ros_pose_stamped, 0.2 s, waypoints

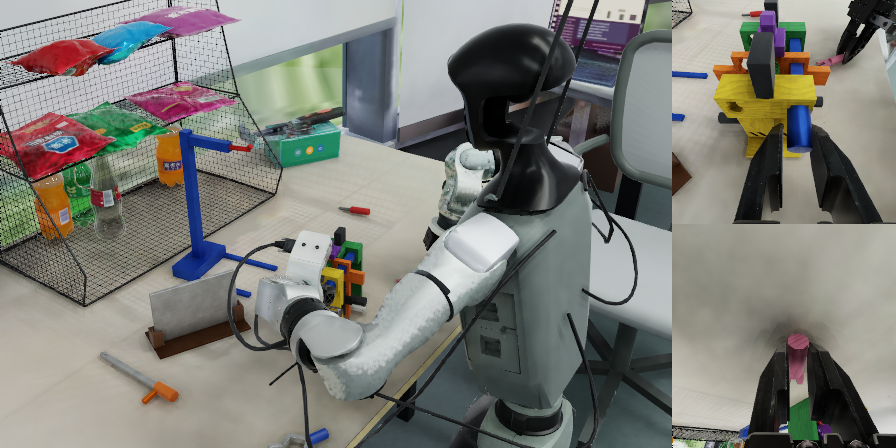R 182 -149 14, 20 17 -96, -61 79 1, 14. L 247 69 88, 16 -85 -50, -98 -20 2, 17. Camera -261 819 710, 48 -73 -49, -84 -55 0
right_pose: {position: {x: 0.1820, y: -0.1491, z: 0.0137}, orientation: {x: -0.320, y: 0.938, z: 0.049, w: 0.125}}
right_gripper: {position: 0.0142}
left_pose: {position: {x: 0.2467, y: 0.0691, z: 0.0877}, orientation: {x: 0.673, y: -0.546, z: 0.381, w: 0.321}}
left_gripper: {position: 0.0168}

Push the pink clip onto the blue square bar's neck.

right_pose: {position: {x: 0.1815, y: -0.1499, z: 0.0230}, orientation: {x: -0.317, y: 0.939, z: 0.049, w: 0.121}}
right_gripper: {position: 0.0000}
left_pose: {position: {x: 0.2465, y: 0.0690, z: 0.0877}, orientation: {x: 0.673, y: -0.546, z: 0.381, w: 0.321}}
left_gripper: {position: 0.0000}
